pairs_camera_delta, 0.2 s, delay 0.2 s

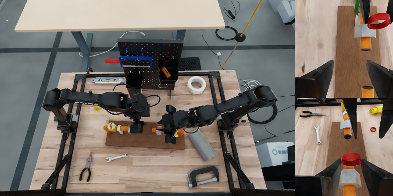R 57 144 876, -78 23 59, 7 -89 44, 28. L -13 112 904, 53 40 74, -5 89 -45, 46. Camera 1029, -3 -45 -89

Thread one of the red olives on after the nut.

R: position x=-26 y=+3 z=+8 rotation rx=+0.0 ry=-0.2 rz=+0.2 grip=-12 | L: position x=-21 y=-7 z=+16 rotation rx=-1.8 ry=+1.2 rz=-2.4 grip=-1
